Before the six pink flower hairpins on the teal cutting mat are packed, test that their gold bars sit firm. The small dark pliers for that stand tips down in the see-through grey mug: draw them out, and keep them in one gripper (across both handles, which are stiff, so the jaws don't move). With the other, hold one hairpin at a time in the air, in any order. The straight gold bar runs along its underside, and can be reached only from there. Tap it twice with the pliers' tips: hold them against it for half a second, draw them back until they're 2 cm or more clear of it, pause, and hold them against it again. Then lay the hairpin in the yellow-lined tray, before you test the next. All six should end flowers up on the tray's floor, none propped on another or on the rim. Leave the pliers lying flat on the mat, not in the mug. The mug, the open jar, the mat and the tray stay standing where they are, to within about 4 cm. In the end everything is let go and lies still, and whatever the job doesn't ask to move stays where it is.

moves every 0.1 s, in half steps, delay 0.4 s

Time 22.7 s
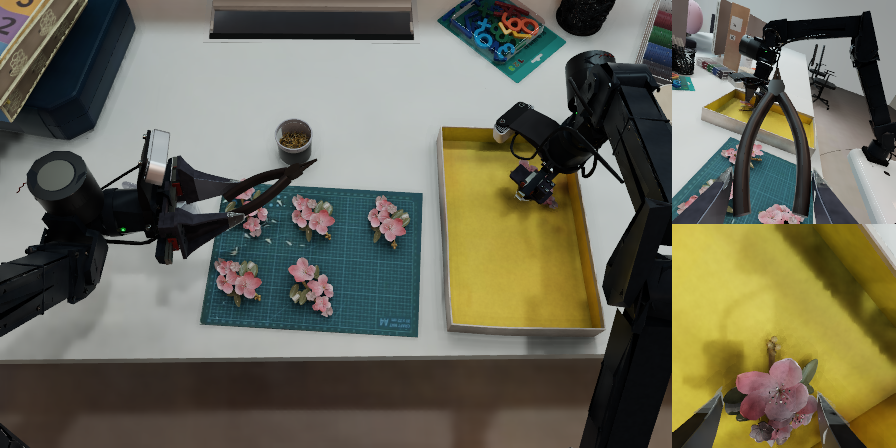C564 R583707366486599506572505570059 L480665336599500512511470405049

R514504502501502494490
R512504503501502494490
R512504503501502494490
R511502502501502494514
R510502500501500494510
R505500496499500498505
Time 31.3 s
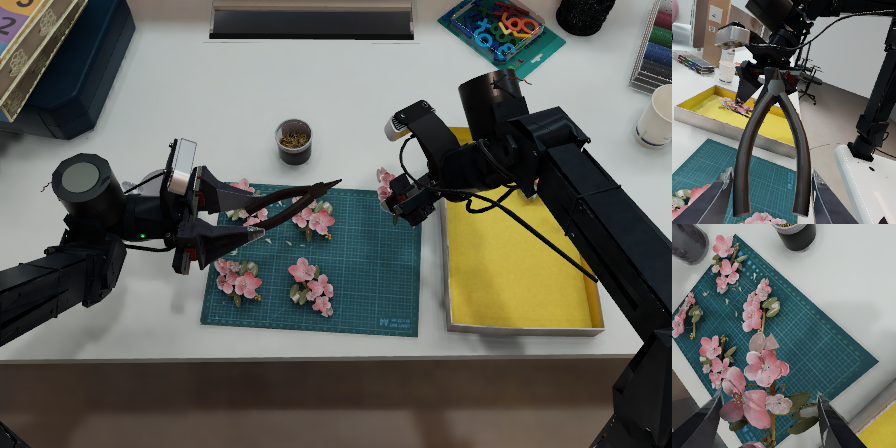C564 R528677345441579517565534568059 L488665331600500502502468405049

R489436478516468535490 L512490503
R490434477515468536490 L511490504503500500490
R490438477514468535490 L511490504
R490444477512472533490 L508490504
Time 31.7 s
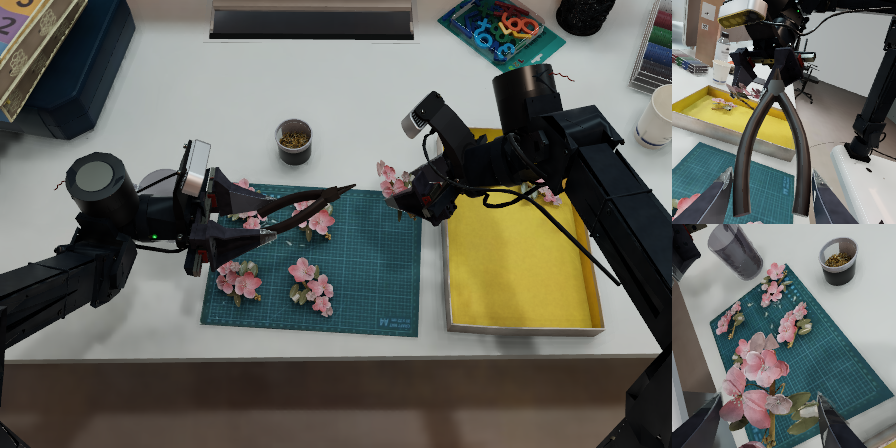C564 R528669343426566513547538580059 L491664330600501502502468405049

R491458482509478526490 L507492502
R494462485507482522490 L506492505
R495464486506484521490 L505492504
R495466486504486519490 L505492504
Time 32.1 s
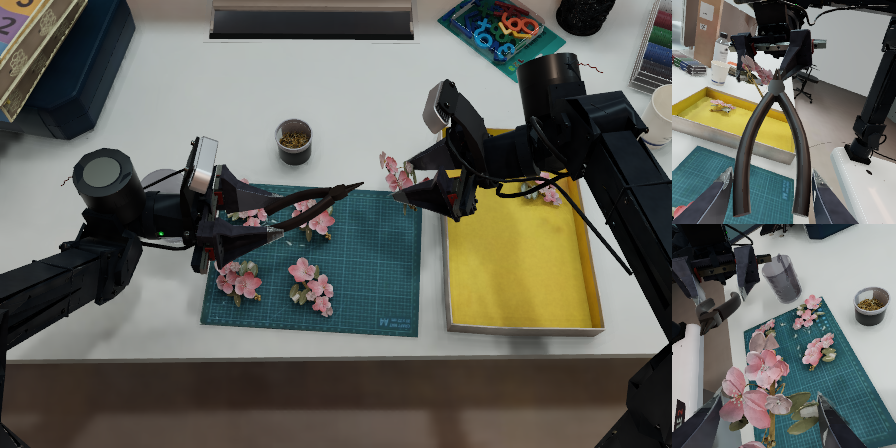C564 R527658340412548503523536590059 L493664331600501501501468405049

R496468488503488518490 L505492504
R496470491503488518490 L505492504
R496470491503488518490 L505492504
R496470488503490518490 L508492504
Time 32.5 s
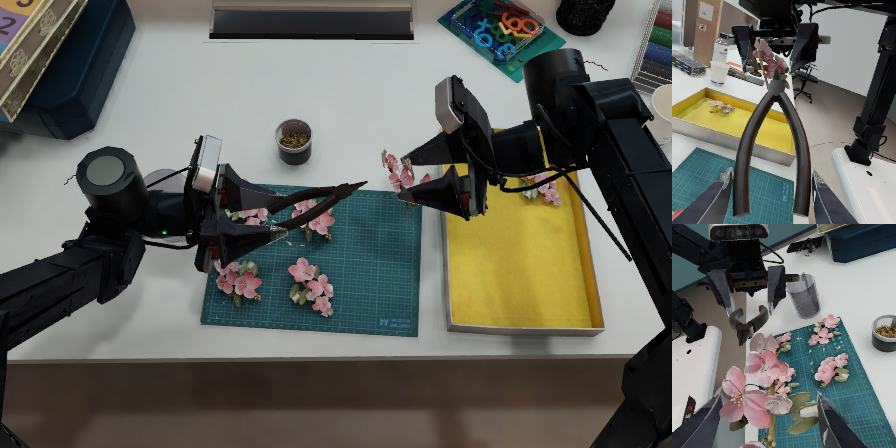C564 R526654338408540497511534594059 L494663331600501501501468405049

R497474490501492514490 L508492504
R497478492500496510490 L504494505
R496484495499498508490 L501494504
R498484497499500508490 L500496503
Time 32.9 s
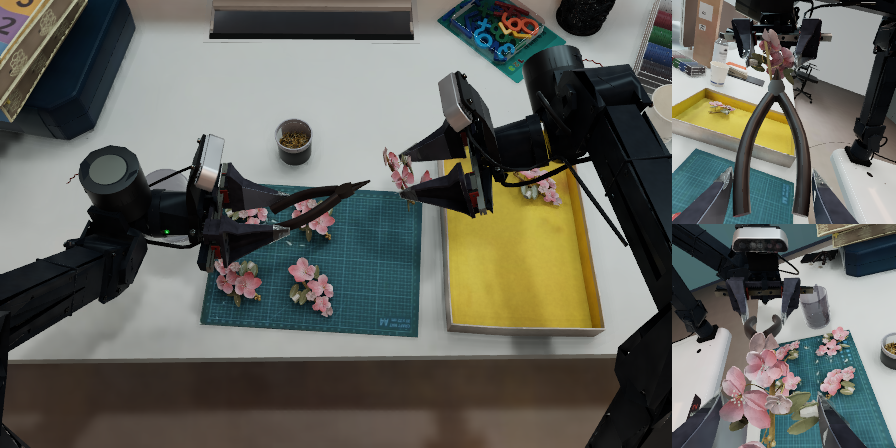C564 R526651337407535492503531595059 L495663331600501501501468405049

R498484497499500508490 L500496503
R498484497499500508490 L500496503
R498486497 L500496503
R498490497 L501496502
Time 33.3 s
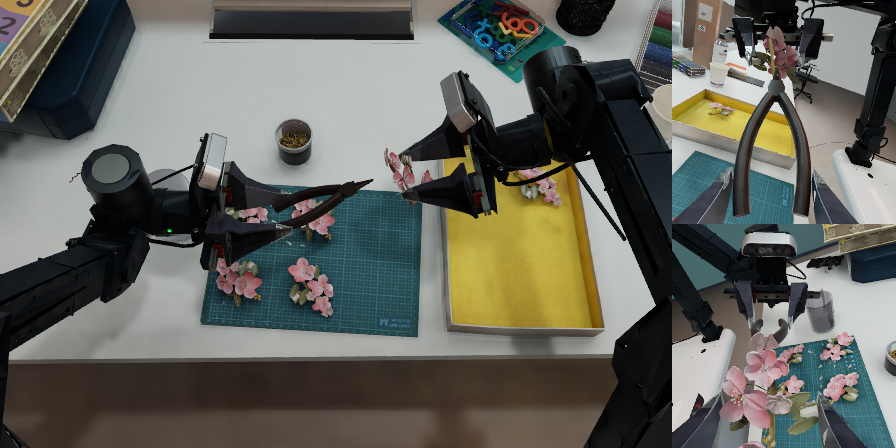C564 R526651337406533490501531595059 L495662331600501501501468405049

R499494498
hold
hold
hold
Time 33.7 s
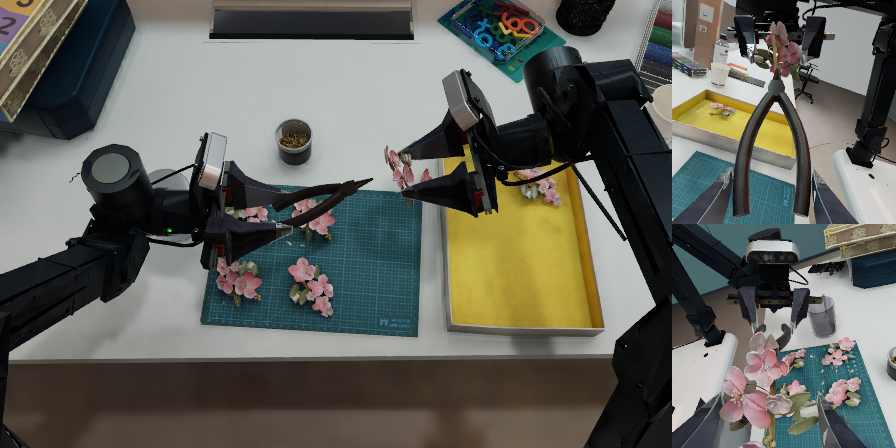C564 R526649337405530490500531595059 L495662331600501502502469405049

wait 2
L504498502
L508496501
L511496502
L512498503
L511498504
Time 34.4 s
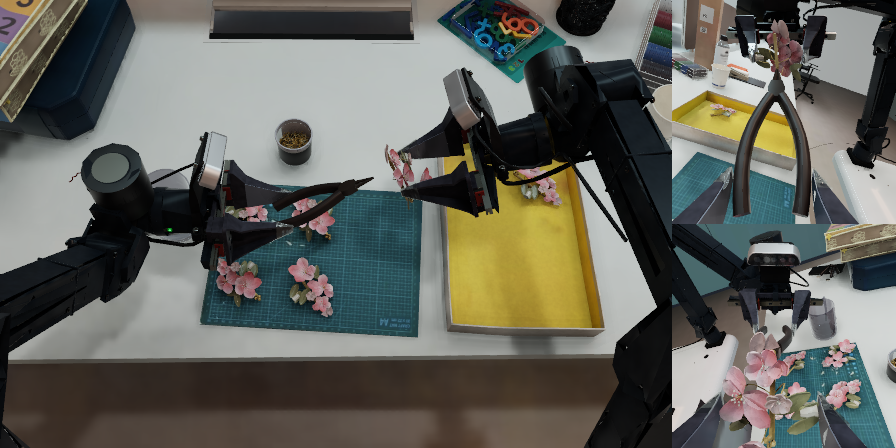C564 R526649337405530490500531595059 L495662331600501502502469405049

L511502504
L508504504
L507504502
L505504504
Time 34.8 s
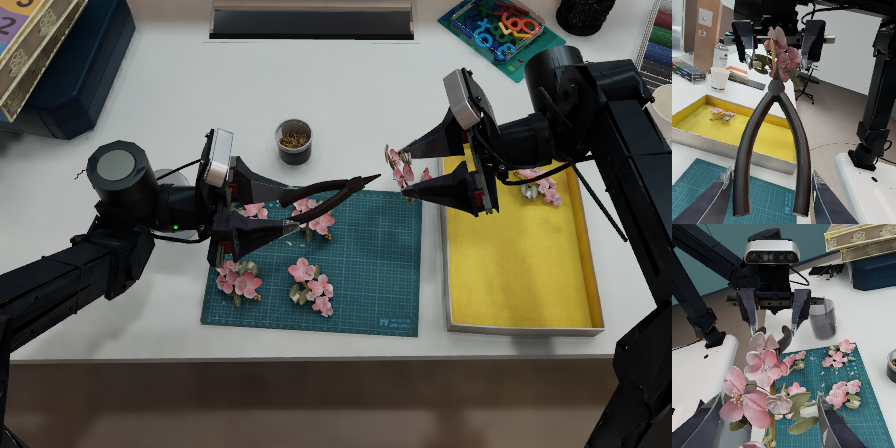C564 R526649337405530490500531595059 L497660332600500502502471404049

L507506502
L507506502
L506506501
L504504502
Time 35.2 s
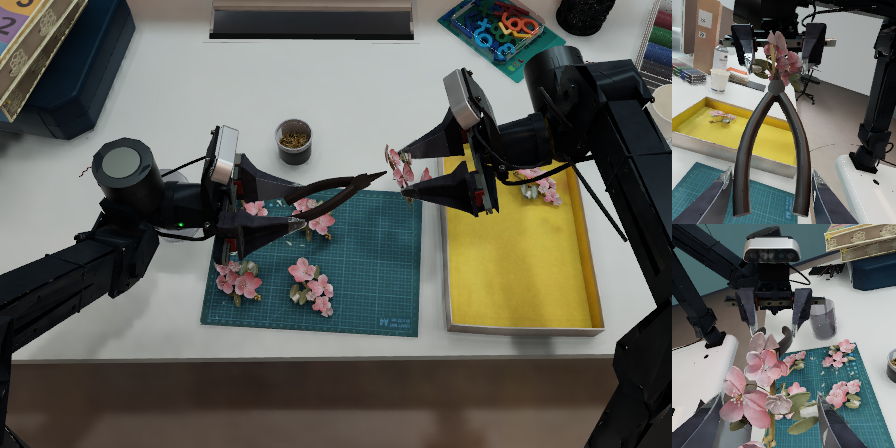C564 R526649337405530490500531595059 L499659332600500502502471404049

L505504504
L508502504
L500500500500500500490
L500500500
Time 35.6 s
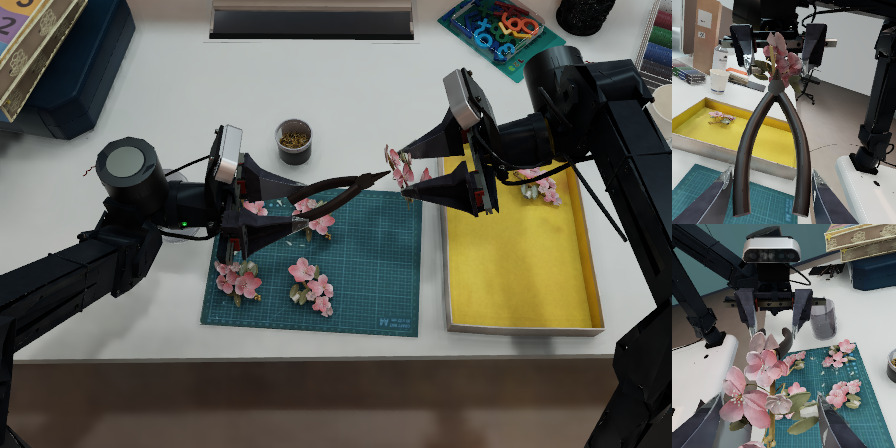C564 R526649337405530490500531595059 L500659332600501502502471404049

hold
hold
hold
hold
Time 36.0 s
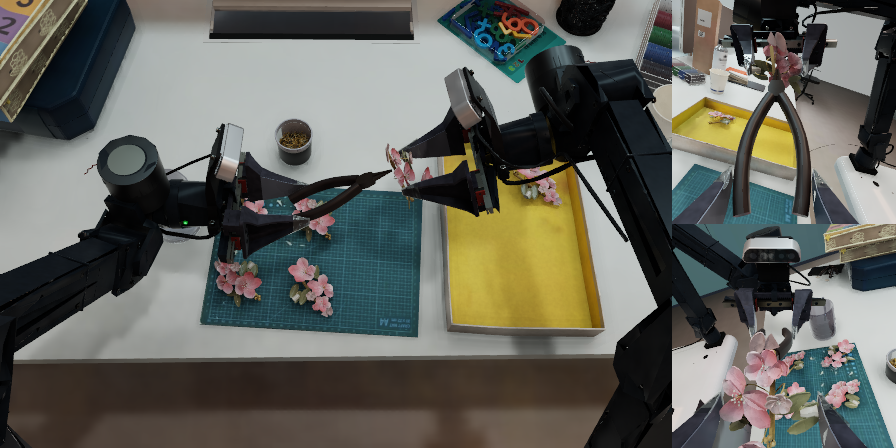C564 R526649337405530491500531595059 L500659332600501501502471404049

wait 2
L483508498
L468514494
L461518495
R505500504 L460518493
R505500504 L475512494
R504500502 L491504494
L499502496
L499504496
